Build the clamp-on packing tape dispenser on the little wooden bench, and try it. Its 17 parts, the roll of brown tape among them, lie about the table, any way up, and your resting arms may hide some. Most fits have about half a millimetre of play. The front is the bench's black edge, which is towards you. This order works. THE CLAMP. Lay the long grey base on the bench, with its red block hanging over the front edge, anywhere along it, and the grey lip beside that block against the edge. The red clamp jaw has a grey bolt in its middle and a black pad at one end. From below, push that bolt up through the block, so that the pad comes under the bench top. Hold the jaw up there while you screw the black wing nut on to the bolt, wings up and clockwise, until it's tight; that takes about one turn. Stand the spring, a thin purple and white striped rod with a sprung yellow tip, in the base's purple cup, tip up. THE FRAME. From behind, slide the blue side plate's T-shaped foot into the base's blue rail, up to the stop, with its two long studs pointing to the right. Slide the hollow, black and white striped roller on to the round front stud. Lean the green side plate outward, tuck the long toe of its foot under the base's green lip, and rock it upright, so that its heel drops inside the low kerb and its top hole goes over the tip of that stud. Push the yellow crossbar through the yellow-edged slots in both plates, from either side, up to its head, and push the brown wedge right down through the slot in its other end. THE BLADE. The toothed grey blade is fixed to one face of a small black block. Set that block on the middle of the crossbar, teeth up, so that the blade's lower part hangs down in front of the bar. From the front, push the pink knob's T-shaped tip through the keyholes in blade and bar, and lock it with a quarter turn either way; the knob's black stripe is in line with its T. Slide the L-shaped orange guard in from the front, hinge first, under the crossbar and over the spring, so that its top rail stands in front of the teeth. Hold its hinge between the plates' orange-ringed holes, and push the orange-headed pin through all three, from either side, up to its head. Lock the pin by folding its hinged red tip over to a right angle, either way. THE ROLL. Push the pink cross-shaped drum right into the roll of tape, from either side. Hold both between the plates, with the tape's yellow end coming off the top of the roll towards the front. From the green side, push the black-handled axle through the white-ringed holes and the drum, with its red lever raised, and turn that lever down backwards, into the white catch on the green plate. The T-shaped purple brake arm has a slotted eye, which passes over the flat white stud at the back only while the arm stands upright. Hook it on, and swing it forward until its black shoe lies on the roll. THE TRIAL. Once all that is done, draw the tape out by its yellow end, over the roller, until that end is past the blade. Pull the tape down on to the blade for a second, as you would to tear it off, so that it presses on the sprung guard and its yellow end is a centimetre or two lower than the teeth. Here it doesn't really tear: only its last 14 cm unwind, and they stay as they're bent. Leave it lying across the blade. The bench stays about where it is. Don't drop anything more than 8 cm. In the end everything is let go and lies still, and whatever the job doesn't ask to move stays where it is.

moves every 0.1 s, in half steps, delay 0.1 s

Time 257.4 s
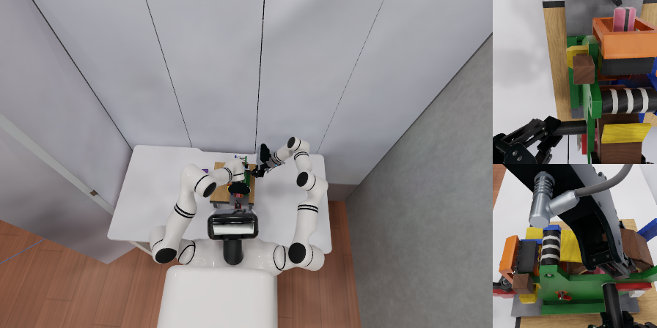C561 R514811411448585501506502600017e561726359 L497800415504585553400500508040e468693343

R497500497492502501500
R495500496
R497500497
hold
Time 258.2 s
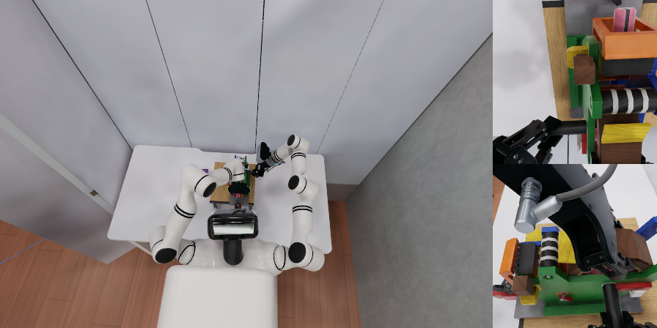C561 R514811411448585499507505600017e556733359 L497800415504585553400500508040e468693343

R500498500499500502514 L500500500502500501515
R500498500500500500509 L501500498499502502512
hold
L496498502
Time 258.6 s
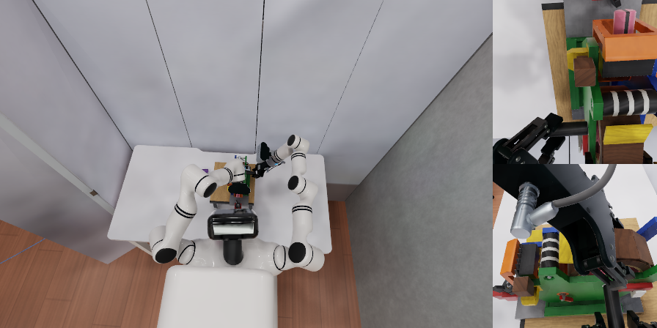C561 R514811411447585499507505600030e556734359 L497800415504585553400499509053e469693343

hold
hold
hold
hold
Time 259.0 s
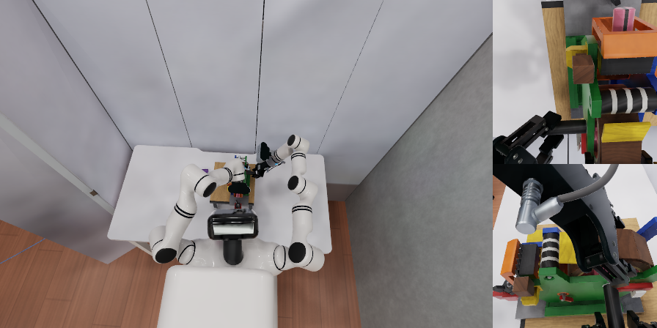C561 R514811411447585499507505600030e556733359 L497800415503585553400499508053e468692342

R508484496 L500482487
R515468492 L499462476
R530446489504500501500e568400487 L486446464500490494500
R543428492510500501500 L472438456499482489500
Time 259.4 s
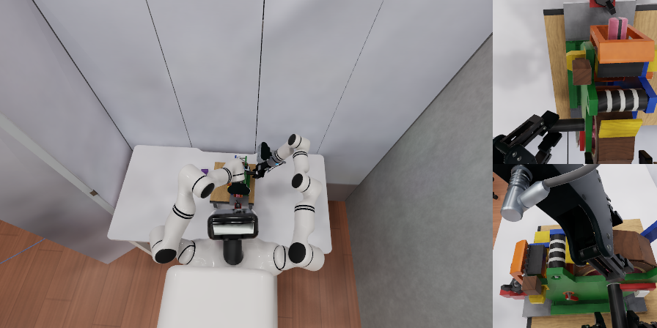C561 R516806408447585498505506600030e563725357 L496794410503585552400501505053e465687339

R552452500527490505500 L434462458495458472500
R554484504545480509500 L406488463491434458500
R554502498540484508500 L392510464489426457500
R547504497533490507500 L401520469490426455500
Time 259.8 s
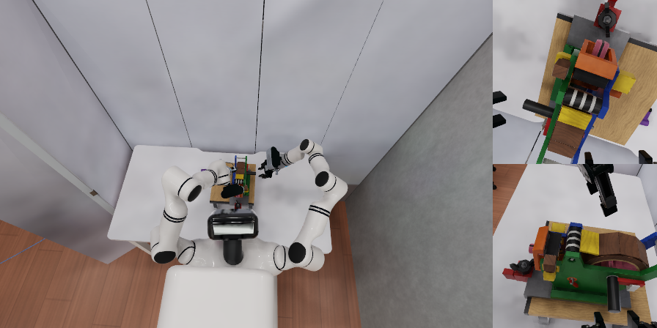C561 R524801407442581511492480598030e578712350 L477791402503587549411524461053e458679334

R531502494523492506500 L403534473492426457500
R522502492516494503500 L404542477495422456500
R511500496509498502500 L410554482498418456500
R507500498 L415560489499416455500
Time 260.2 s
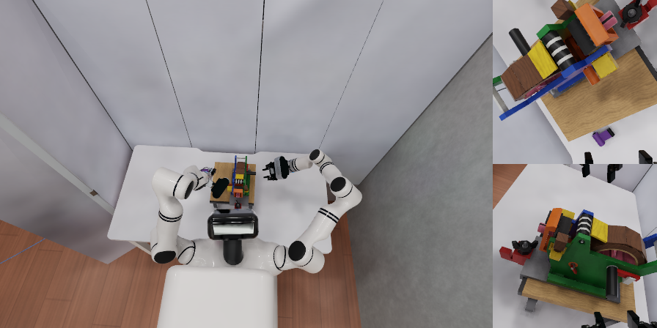C561 R528801406439577518487467594030e587711345 L457799399504588548460545420053e453679337

L421572494502416454500
L423580501504412451500
L437586507508414450500
L444590511511414449500
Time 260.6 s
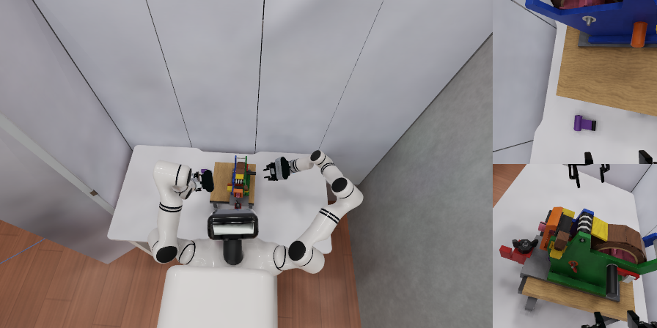C561 R528801406439577519488467594030e588711345 L443815401505582556540550424053e446695353

L457598517514416449500
L467600524518418447500
L483604527521426444500
L491606529522430443500
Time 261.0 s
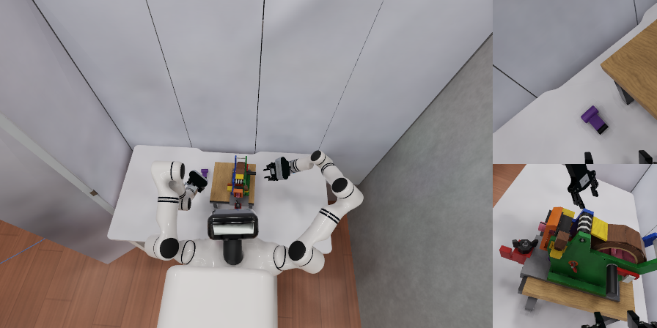C561 R528801406439577519488467594030e588711345 L440831409502572569587533463053e436718363

L498600530518440447500
L506594531516450453500
L509576536512470471500
L505566535503486487500
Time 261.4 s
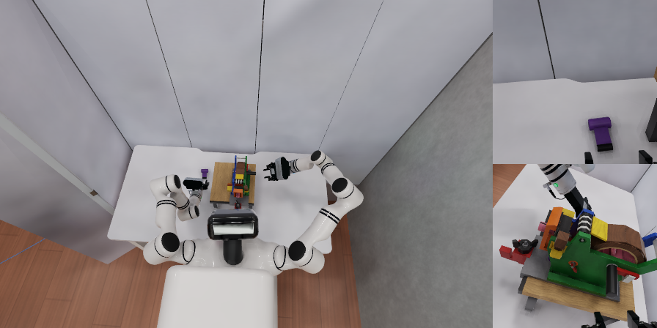C561 R528801406439577519488467594030e588711345 L441849419498562578600503500053e428745363

L504546532500494494500
L502534525
L503518513
L503508500
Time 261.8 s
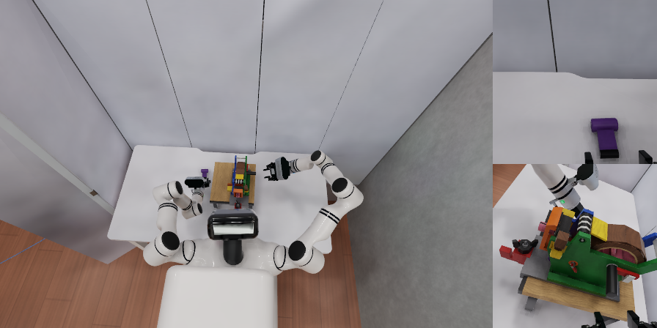C561 R528801406439577519488467594030e588711345 L441854424497562578600501502053e428751361

L503504497
hold
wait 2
L500508516501502498492
L500516531501502498492
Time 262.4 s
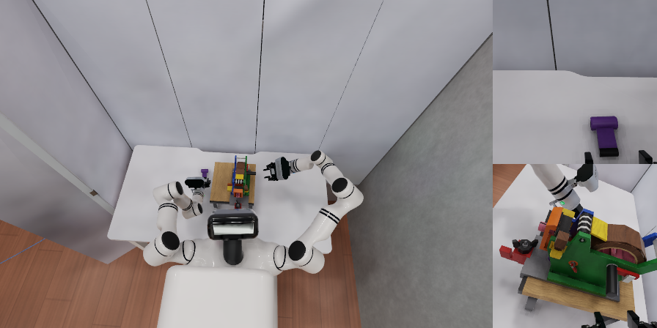C561 R528801406439577519488467594030e588711345 L442855425498562578600501502051e428753361

L499526541500500500495
L503534547
L502530535
L502526520
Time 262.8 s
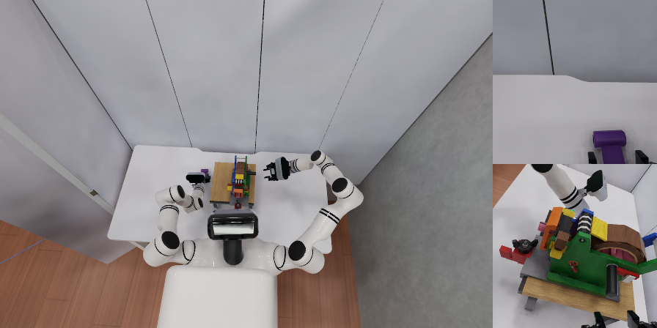C561 R528801406439577519488467594030e588711345 L441860434498562579600501502046e429758359

L503520513
L504514508
L503508503
L501504498
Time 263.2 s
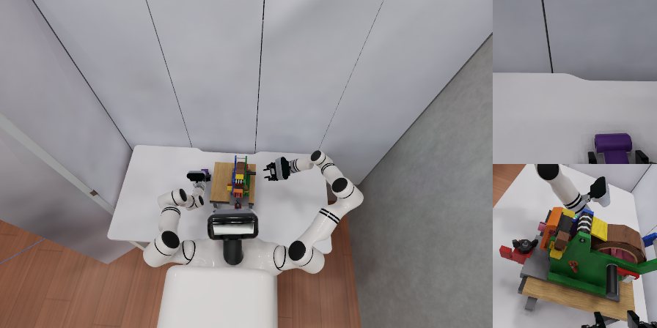C561 R528801406439577519488467594030e588711345 L441863437498562578600501502046e430761357

hold
hold
hold
L500500500500500500460
L500500500500500500460
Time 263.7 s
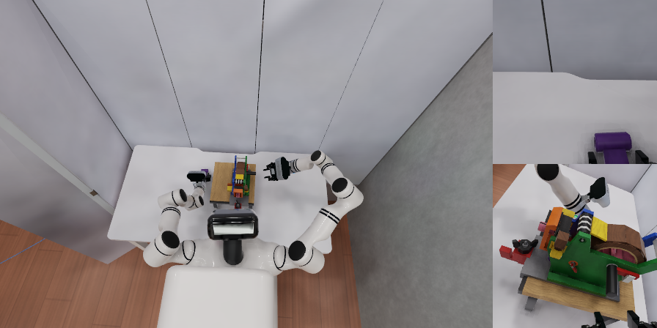C561 R528801406439577519488467594030e588711345 L442863437498562578600501502032e431761357

L500500500500500500468
L500500500500500500475
L500500500500500500475
L500500500500500500475
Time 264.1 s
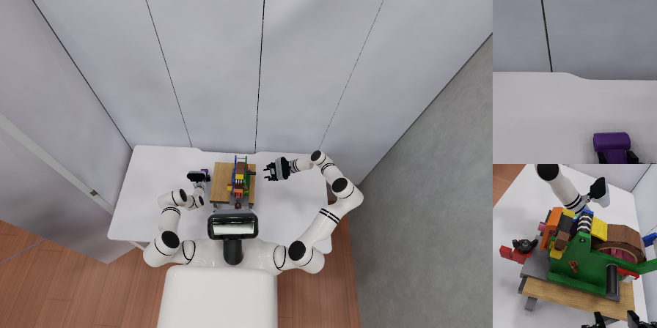C561 R528801406439577519488467594030e588711345 L442863437498562578600501502025e430759358

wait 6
L500478500
L500454500
L499420507502490486490
L499402510502480473490
L505392509500460450490
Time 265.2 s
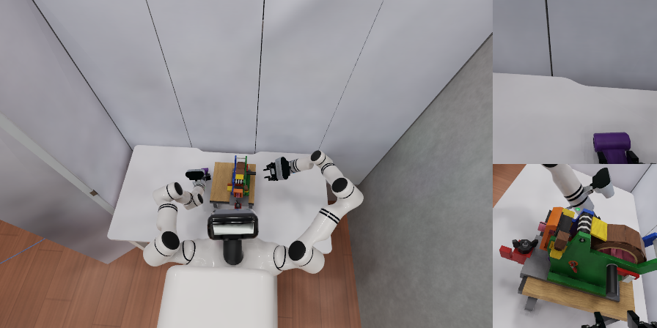C561 R528801406439577519488467594030e588711345 L443851435500564577599490508025e424749361

L510390506496444426490
L513394503494440420490
L507400501493438421490
L517406496489436423490
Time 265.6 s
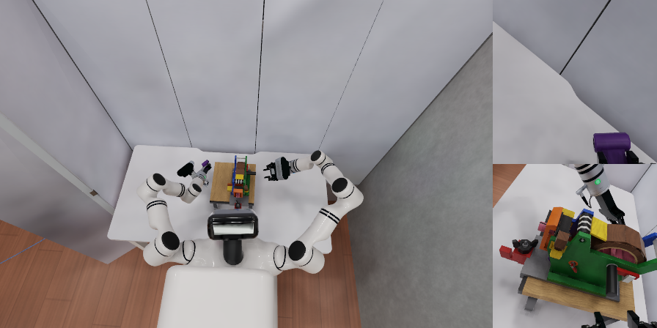C561 R528801406439577519488467594030e588711345 L450829435506566575564440547025e412736361

L522410492486436423490
L533408491486436423490
L537410490486436426490
L547412487485436430490
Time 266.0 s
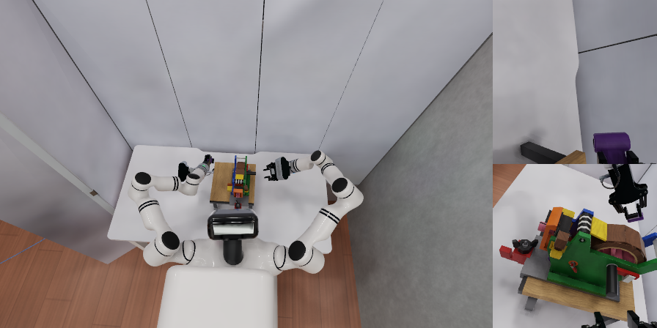C561 R528801406439577519488467594030e588711345 L458810434510569572493428569025e406729359

L554414485486438433490
L568412484487438437490
L578416482488438440490
L595422480489442444490
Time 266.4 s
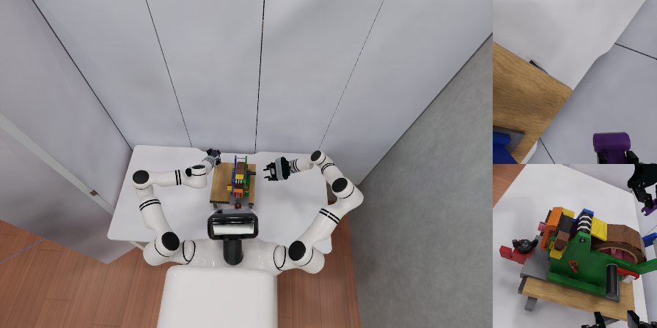C561 R528801406439577519488467594030e588711345 L473789431509570570424459551025e415726361

L599426481490442447490
L603446480493446452490
L603466480496450458490
L581506482497464469490
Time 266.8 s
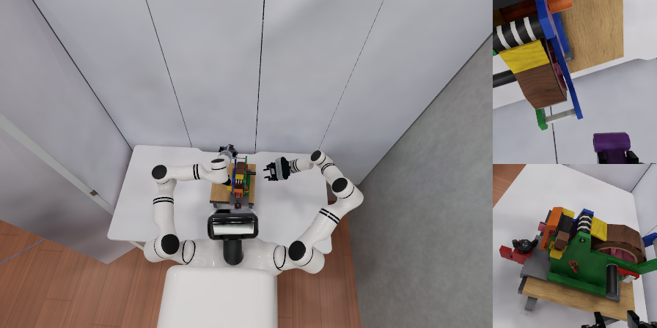C561 R528801406439577519488467594030e588711345 L491779428506571571401493515025e432728365

L561536486500476479490
L526548491499488492490
L514542493
L501524498
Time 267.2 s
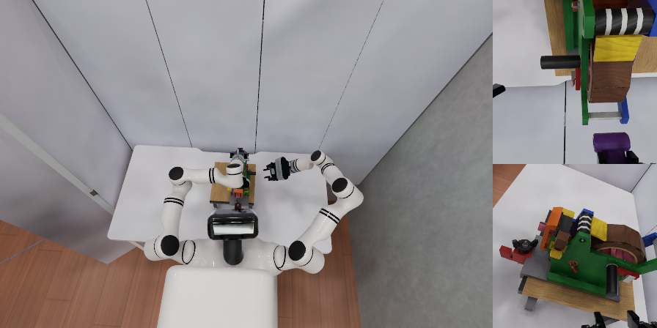C561 R528801406439577519488467594030e588711345 L497786427505570571400500507025e441732365

L501510498
hold
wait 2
L501506498497500500490
L504512498
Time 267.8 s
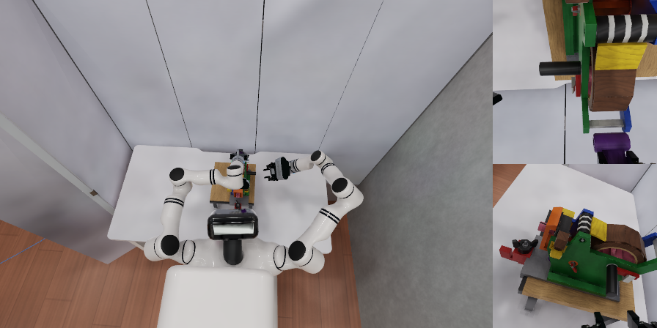C561 R528801406439577519488467594030e588711345 L497788427505571571400500507025e441733365

L504514498494502500490
L503510497
L498506499
L500506500
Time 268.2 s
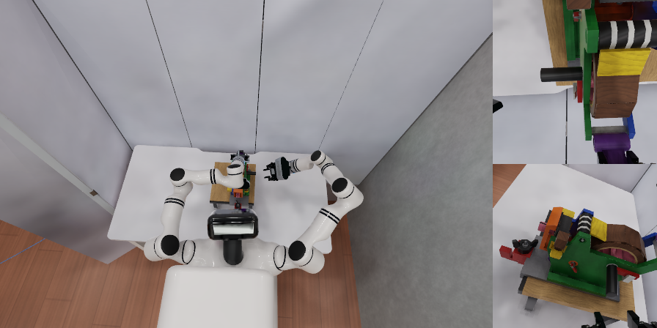C561 R528801406439577519488467594030e588711345 L497790427505572569400499508025e441734365

L500506500
L500506500
L500504500
L500504500
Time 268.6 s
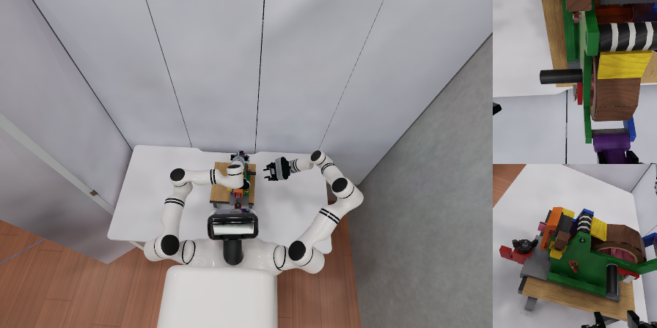C561 R528801406439577519488467594030e588711345 L498791427505572569400500508025e441735365

L500506500
L500510500
L500514500
L498516499
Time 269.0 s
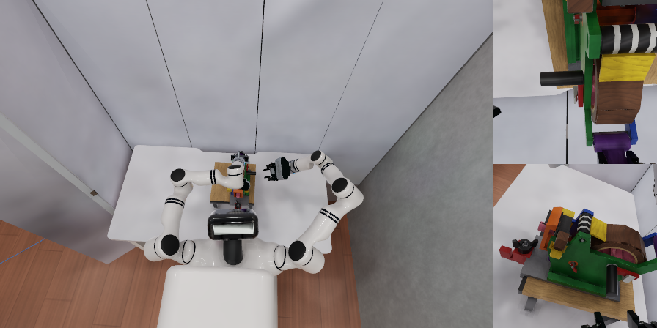C561 R528801406439577519488467594030e588711345 L498792427505572569400500508025e441735365

L498510499
hold
hold
hold
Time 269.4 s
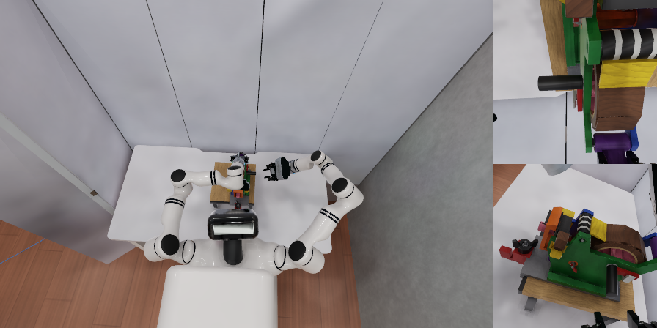C561 R528801406439577519488467594030e588711345 L497793427505572569400499508025e441736365

L501500496497500500508
L501500493492500501500
L500502487487498503500
L499502483486498501500
L500504482483500501508
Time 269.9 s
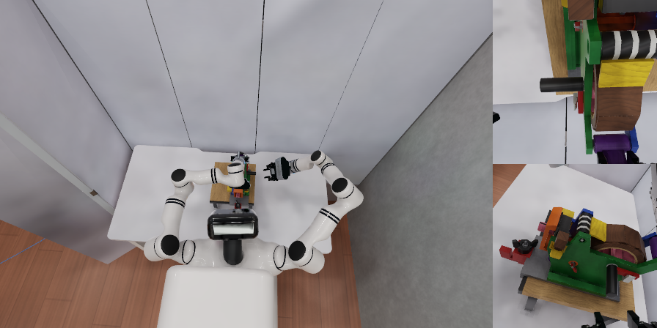C561 R528801406439577519488467594030e588711345 L498793425504577564400499508026e442735365

L497506485483500501500
L496506486483500501500
L496508486483500501500
L497508487483498501500
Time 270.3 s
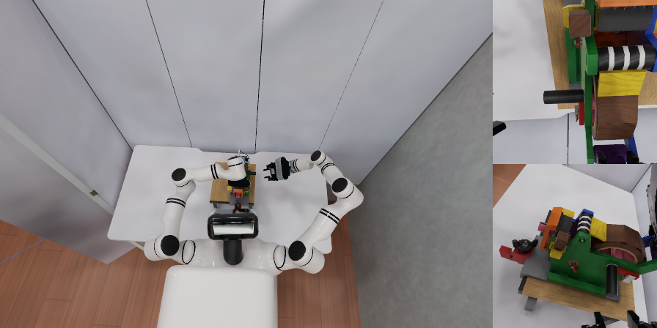C561 R528801406439577519488467594030e588711345 L497795422504584554400500509026e444733365

L497510487483498501500
L499506492492500501500
L500504494
hold
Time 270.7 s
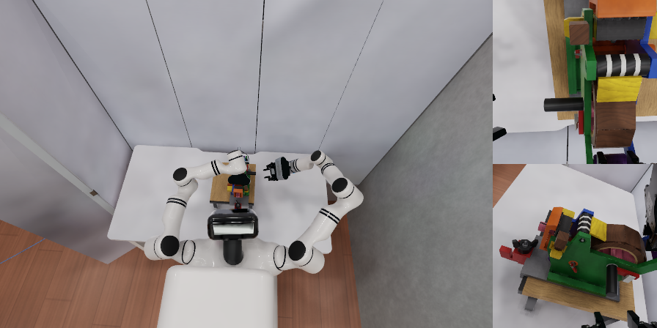C561 R528801406439577519488467594030e588711345 L497796421504587548400500508026e445732365

hold
hold
L498500499499500502514
L498500499499500502514
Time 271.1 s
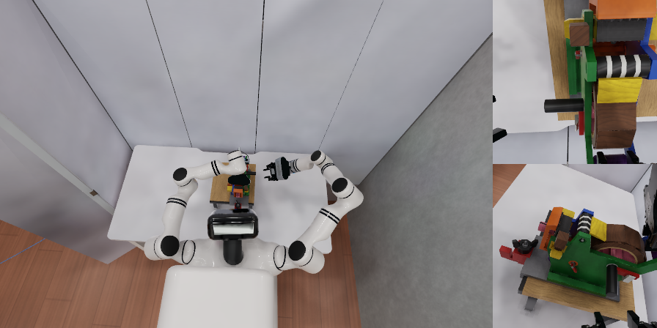C561 R528801406439577519488467594030e588711345 L497796421503588548400499508030e445732365

L500498500500500500509
hold
hold
hold
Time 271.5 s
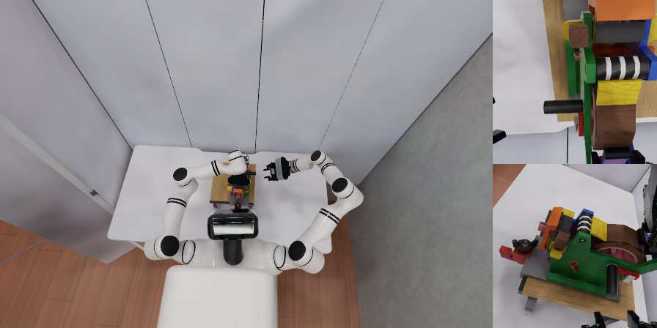C561 R528801406439577519488467594030e588711345 L497796421503588548400499508039e445732365

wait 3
L500488494
L499476489
L500466484
L498460480
L499466483
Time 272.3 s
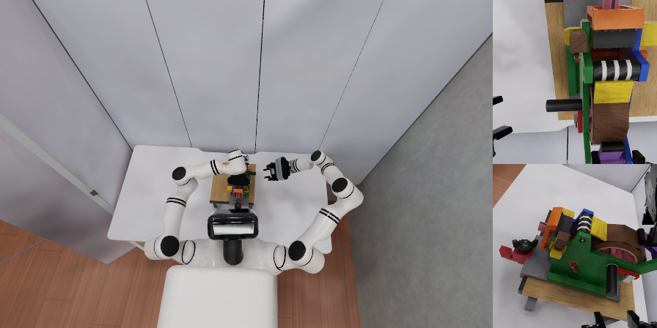C561 R528801406439577519488467594030e588711345 L497790417503588548400499508039e445730365

L499474489
L500486494
L501494498
hold
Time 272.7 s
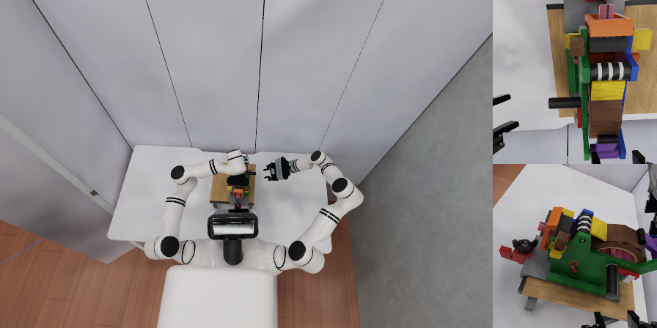C561 R528801406439577519488467594030e588711345 L496787416503588548400499508039e445728365

hold
L500488487490500499512
L499478473482500500512
L498480456466498503508
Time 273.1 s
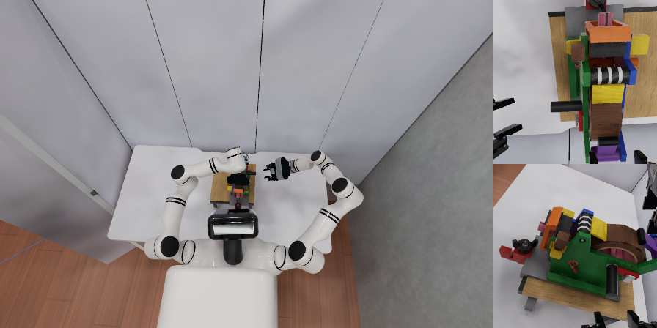C561 R528801406439577519488467594030e588711345 L496784411503592538400500509050e449724364

L498490441449498504500
L502510444452498504500
L506526453462498502500
L505536473480498502500
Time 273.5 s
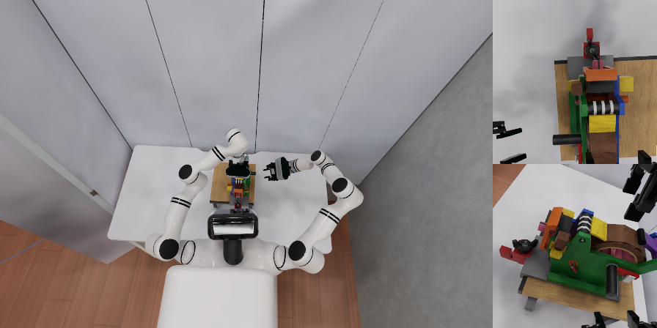C561 R528801406439577519488467594030e588711345 L496786402501599510400500508052e456720362

L504538493494498500500
L502526501
L497512500
L500504500
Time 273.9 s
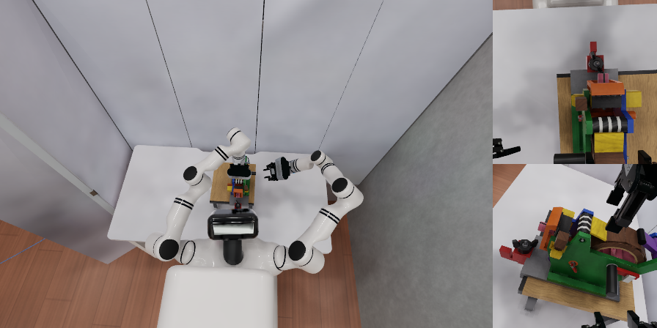C561 R528801406439577519488467594030e588711345 L496790401501600508400500508052e458722361

L499504502
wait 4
L497516497
L498530496497500500500
L498536496e499520502
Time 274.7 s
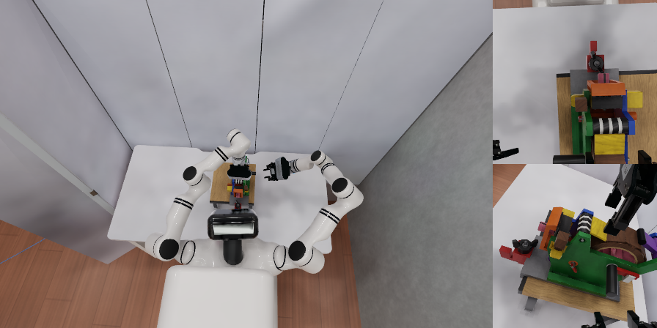C561 R528801406439577519488467594030e588711345 L496795401500600507400500508052e457724362

L500532497
L501524498
L501518498
L500510500
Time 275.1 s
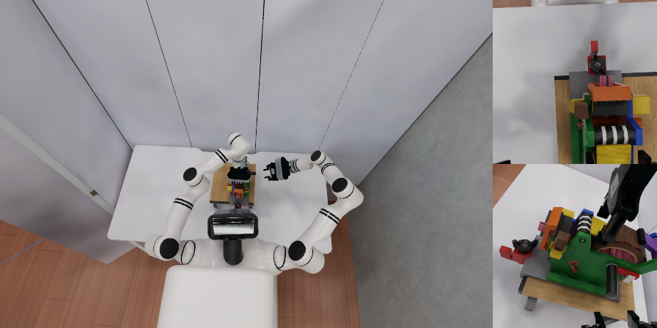C561 R528801406439577519488467594030e588711345 L496799401500600507400500507052e457726362

L500504500
hold
hold
L503500500500500500460
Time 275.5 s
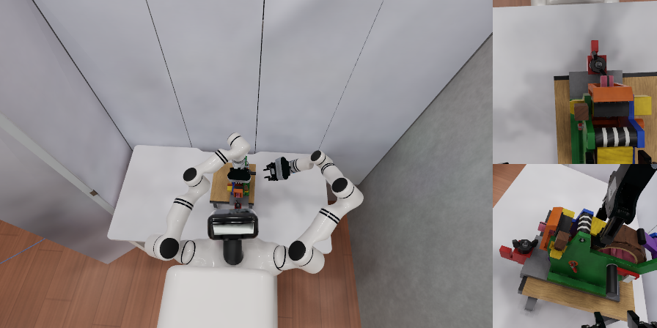C561 R528801406439577519488467594030e588711345 L496799401500600506400500507045e457727362

L502500501500500500460
L500500500500500500461
L500498500500500500464
L500498500500500500464
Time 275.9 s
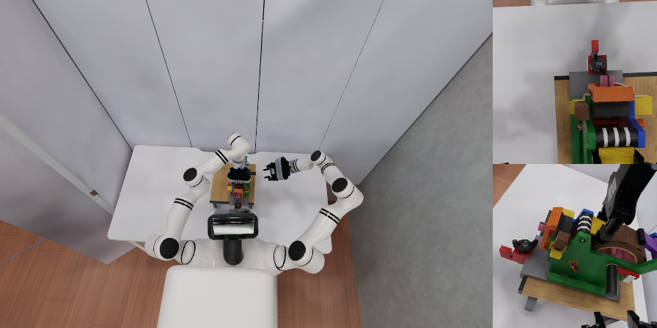C561 R528801406439577519488467594030e588711345 L496799401500600506400500508037e458727362

L500500500500500500464
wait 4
L498494496497498503490
L498486493495498503490
L499484483
L499484476496498502490
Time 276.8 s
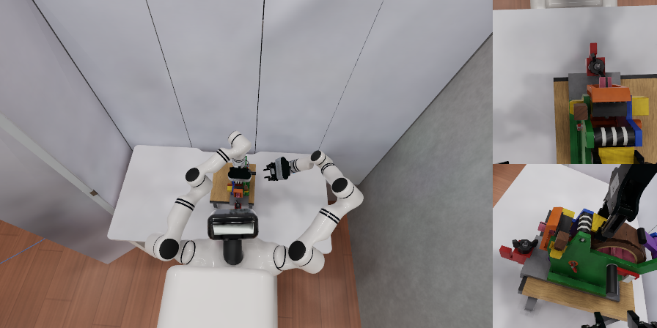C561 R528801406439577519488467594030e588711345 L496797399499600505400498506037e459725361

L496488471494500500490
L496490468
L495496465496500499490
L495498465494500500490
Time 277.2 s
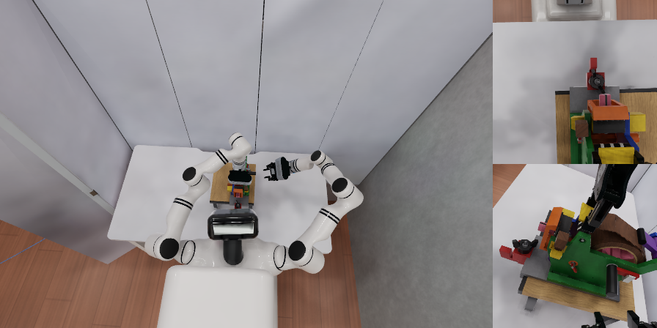C561 R528801406439577519488467594030e588711345 L495795393499600502400499506037e456726362

L494502464
L494504464497502500490
L494506464496502499490
L495506465
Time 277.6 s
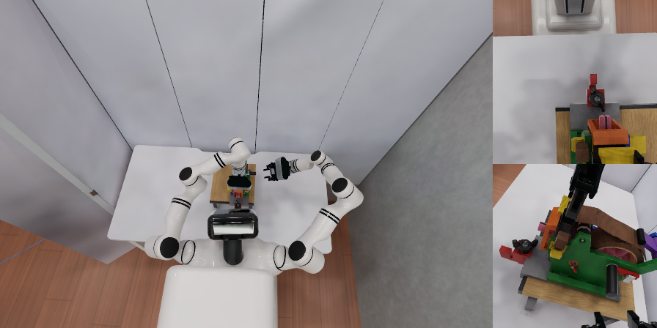C561 R528801406439577519488467594030e588711345 L495796385498600499400498506037e452729363

L495506465497500500490
L494506464494500500490
L495514465
L496522468e485506503
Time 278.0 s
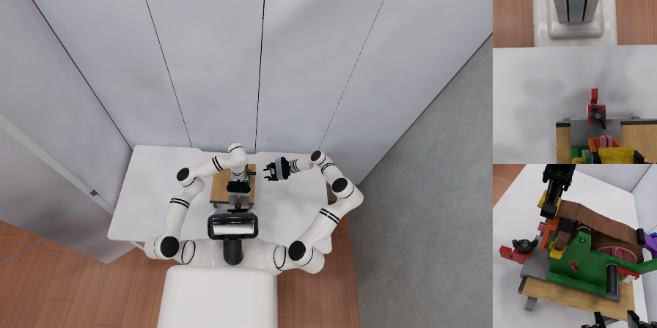C561 R528801406439577519488467594030e588711345 L494797379499600497400499506037e450731364

L496524473496502502490e485504503
L497518482
L498512490
L500516494
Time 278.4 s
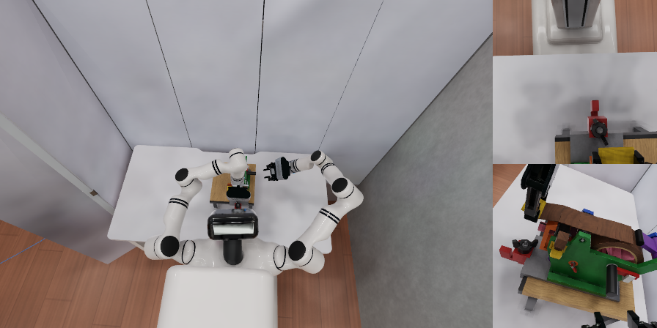C561 R528801406439577519488467594030e588711345 L494801374498600496400498507037e448733364

L500518497
L500516497
L500514497
L498514499e492498501
